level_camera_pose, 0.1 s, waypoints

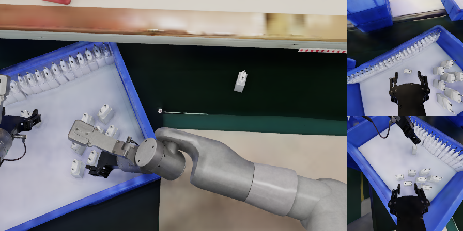R -183 998 228, -63 75 19, 31 1 95, 48. L -372 972 328, -4 74 67, 99 9 -5, 70. Camera 1102, 0 95 32, 100 0 0
R454749307437575519531501595048 L407743332496574567599509495070

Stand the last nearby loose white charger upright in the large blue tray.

R455742307436574520530500595049 L407743332496574567599509495071
